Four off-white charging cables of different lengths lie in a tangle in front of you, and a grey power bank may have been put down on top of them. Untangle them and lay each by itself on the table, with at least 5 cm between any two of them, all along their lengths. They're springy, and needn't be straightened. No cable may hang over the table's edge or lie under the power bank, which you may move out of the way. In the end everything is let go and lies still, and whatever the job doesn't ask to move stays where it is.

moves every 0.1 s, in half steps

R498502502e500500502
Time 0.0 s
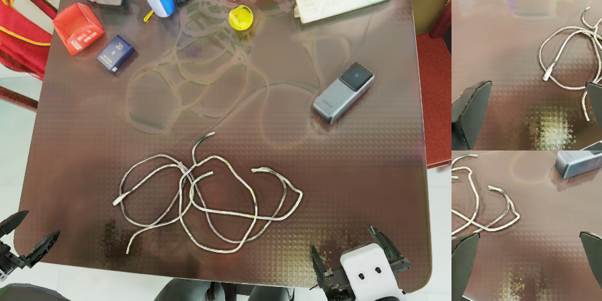C570 R512641252470560574593503536082e511637189 L377643258536558573591497458082e374642198

R495508512500498502500e500504506
R485516525500496504500e501508514
R474524537500492506500e503512522
R464532546500488506500e502514528
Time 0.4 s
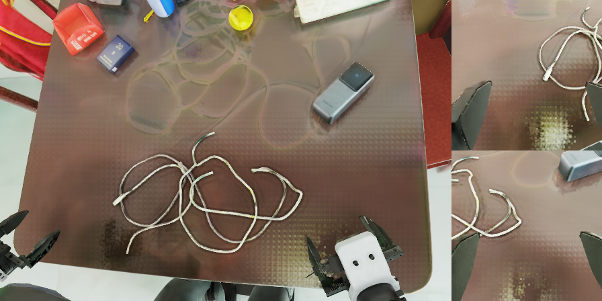C570 R510643255468559574593504537082e511637191 L377643258536558573591497458082e374642198

R453540555498486506500e502516534
R441544559498484506500e502516540
R429548562498482504500e500516544
R419550560496480502500e499514546
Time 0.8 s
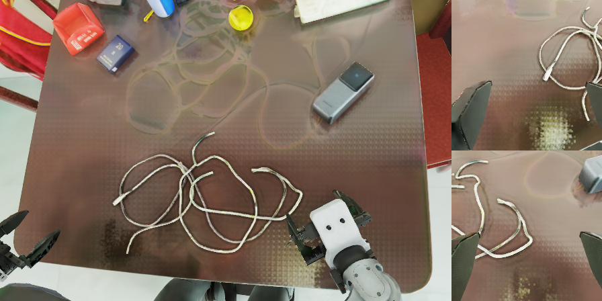C570 R500651267460558571589507545082e511641199 L377643258536558573591497458082e374642198

R411550557496478500500e499514550
R405548549496478498500e497512550
R404546541498478496500e495510546
R404544531498478494500e494508544
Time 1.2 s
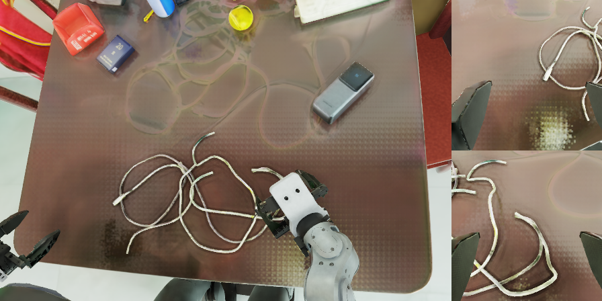C570 R487658275454560565584507553082e511643206 L377643258536558573591497458082e374642198

R407542523498480492500e494506542
R415536515500482492500e494504540
R426532508500482492500e494502534
R438524505500484492500e494502530
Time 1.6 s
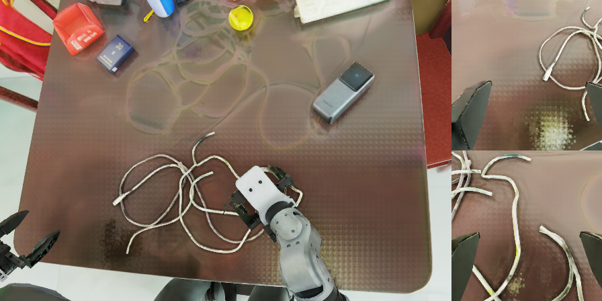C570 R473666279451564559578503562082e510643213 L377643258536558573591497458082e374642198

R452516503502488494500e495500526
R466508502502492496500e497500516
R480502499e498500508
R490494505
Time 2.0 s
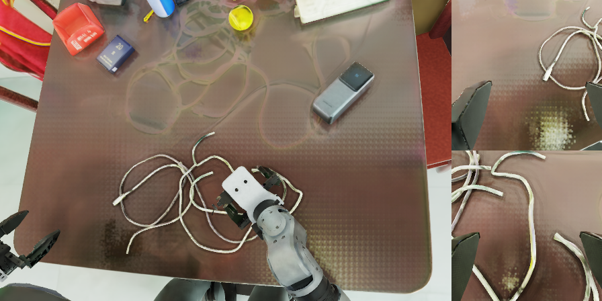C570 R468669279450566557576501565082e509643216 L377643258536558573591497458082e374642198

R494492502
R494492504
R494490504
R494490502
R496492502
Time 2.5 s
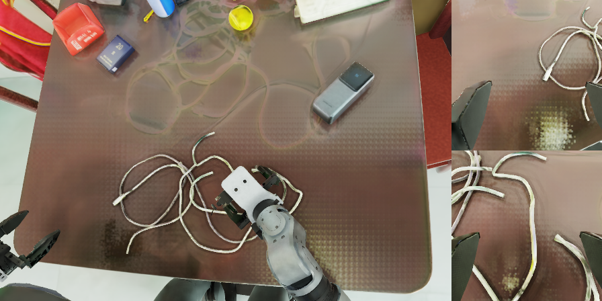C570 R468668279450566557576501565082e509643216 L377643258536558573591497458082e374642198

R496494502
R498496502
R498496502
hold
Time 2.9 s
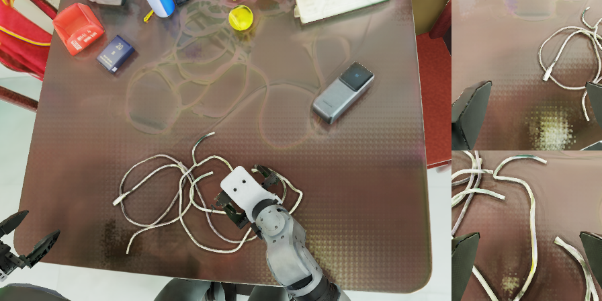C570 R468668279449565557575501566082e509643216 L377643258536558573591497458082e374642198

hold
hold
hold
R496506506500500500460
R491512513500500500460
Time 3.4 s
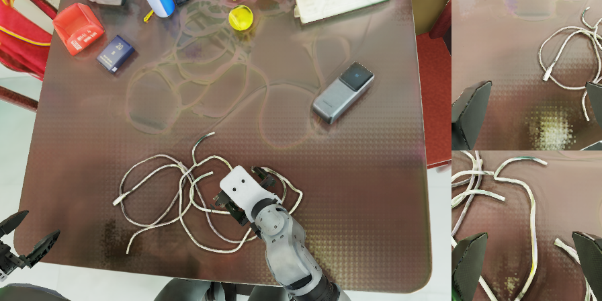C570 R467668279449565557575501566059e509643217 L377643258536558573591497458082e374642198

R489518517500500500472
R491520519500502498491
R497526514
R500532508
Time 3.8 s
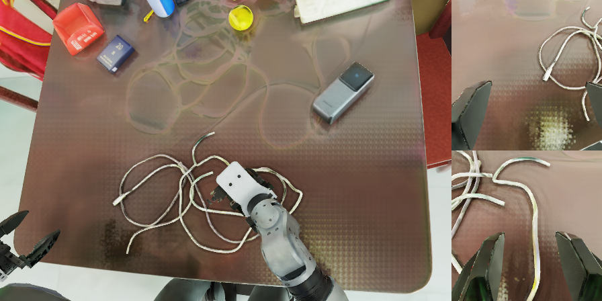C570 R465671282449565557575501566041e507644218 L377643258536558573591497458082e374642198

R502534504
R502532502
R500528502
R502520502500500500460
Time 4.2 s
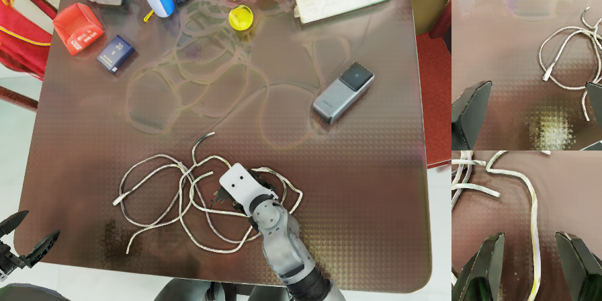C570 R465676282449565557575501566033e507645217 L377643258536558573591497458082e374642198

R500510502500500500460
R502506500500500500474
R502504500500500500495
hold
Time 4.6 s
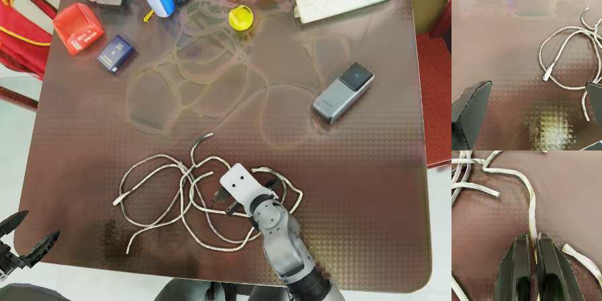C570 R465676282449564557575501566004e507645217 L377643258536558573591497458082e374642198

R502504500
hold
R500490500
R500478500
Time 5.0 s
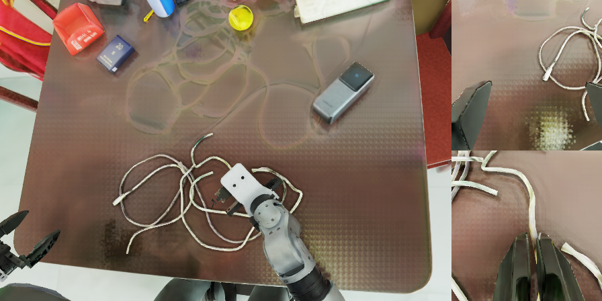C570 R466676282450565557575501566004e507645217 L377643258536558573591497458082e374642198

R500466502
R498460502
R498472500498500500498
R498472500
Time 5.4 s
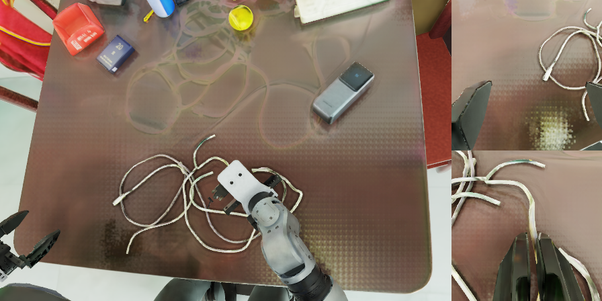C570 R466671282450565557575501566004e507644219 L377643258536558573591497458082e374642198

R500470500
R500464502
R500462502498500500498
R500462502
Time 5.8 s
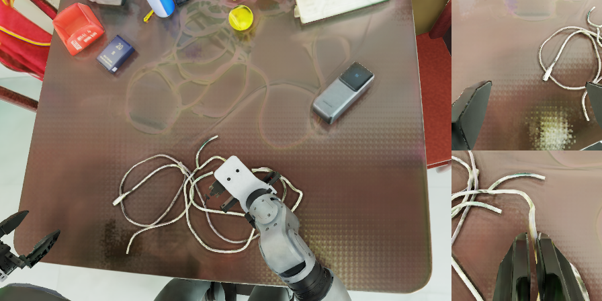C570 R466665283450566557575501566004e507643223 L377643258536558573591497458082e374642198

R500464500
R500466500498500500498
R500470500
R500470502498500498498
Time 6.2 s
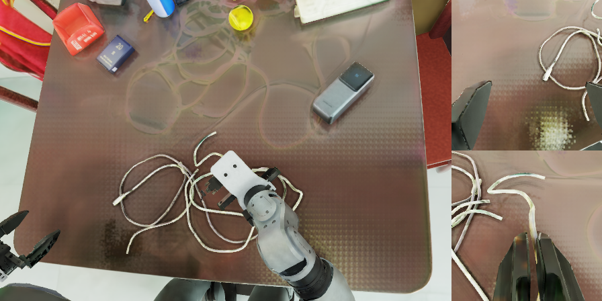C570 R466660284450566556575500566004e507642226 L377643258536558573591497458082e374642198

R498470502496500498498
R498466504e502476536
R500468504494500498498e510468534
R500470502494500498498
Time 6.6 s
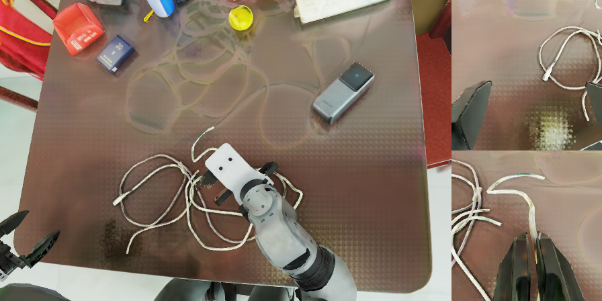C570 R466654285452568556575499566004e507638232 L377643258536558573591497458082e374642198

R498470502492500498498
R500470502492500498498
R498468504492498498498
R496472502492498498498
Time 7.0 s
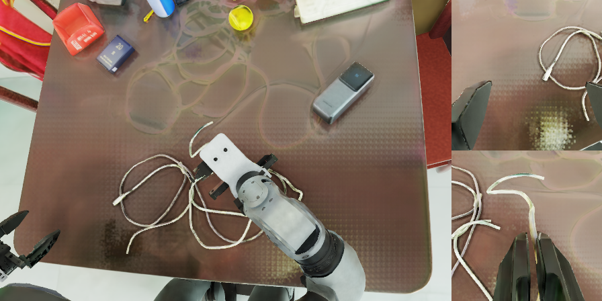C570 R466648287454570555576499565004e509630237 L377643258536558573591497458082e374642198

R498472504492498498498
R498472504492498498498
R500470506492500498498
R500470506492500498498
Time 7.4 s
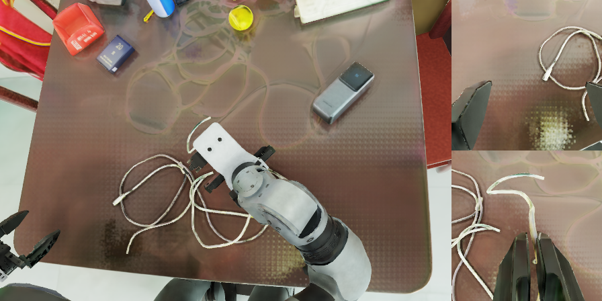C570 R466643288455572552575499566004e510623241 L377643258536558573591497458082e374642198

R500468506492500498498
R500468506492500498498e509446510
R500468506492500498498e506446508
R498468508494500500498
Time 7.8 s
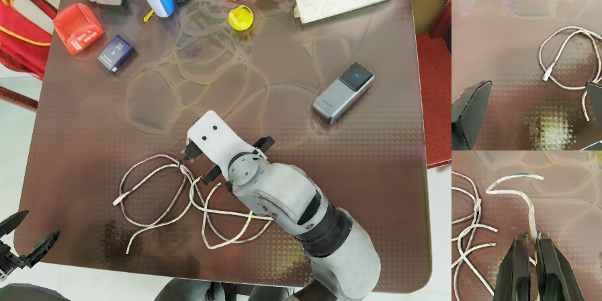C570 R466637290457575551575498566004e510614243 L377643258536558573591497458082e374642198

R494470506492500500498
R500466508494500500498
R502468506494500498498e498450504
R504480504e502464498
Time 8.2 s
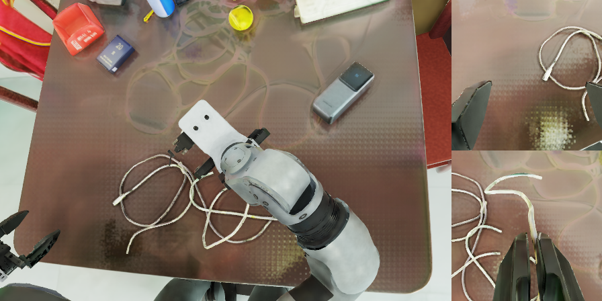C570 R466632291458577548574499567004e509609245 L377643258536558573591497458082e374642198

R504490506
R496496502
R498492502
R498490502
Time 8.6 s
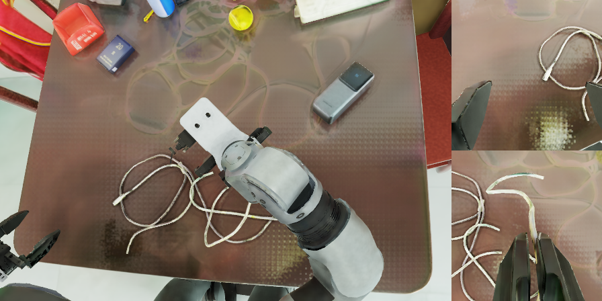C570 R466633291459578547575500566004e510607245 L377643258536558573591497458082e374642198

R498490504
R498490504
R498492502
R500496502
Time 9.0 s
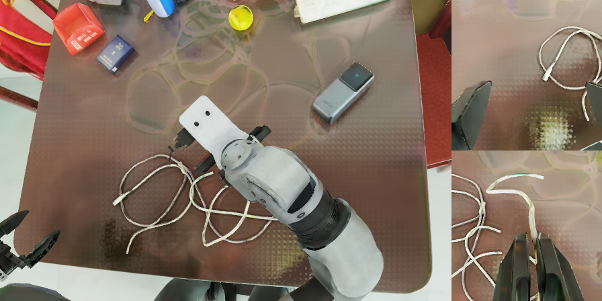C570 R466632291458577547575500566004e510606245 L377643258536558573591497458082e374642198

hold
hold
hold
hold
R498500504500502502498e498500502
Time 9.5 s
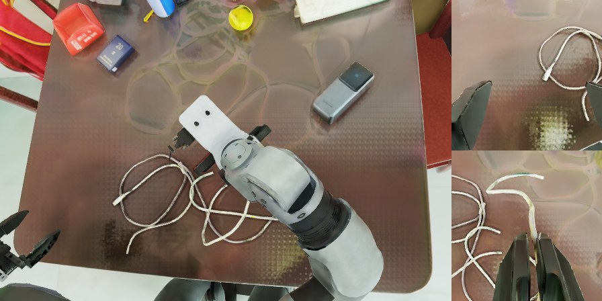C570 R466631291458577548575500566004e509606245 L377643258536558573591497458082e374642198

R495496516504506504498e496500504
R490490533508512508498e492502508
R487484553513520511498e487506513
R484478567517526517498e483508515
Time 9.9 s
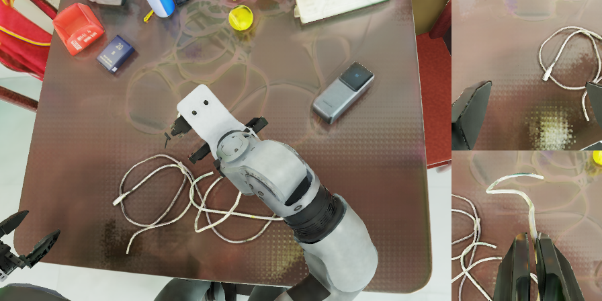C570 R464629298458572555580501560004e508607247 L377643258536558573591497458082e374642198

R488474581521534519498e481508517
R497472592525544521498e477510517
R505472598525552521498e473510519
R515472599523558521498e469510522
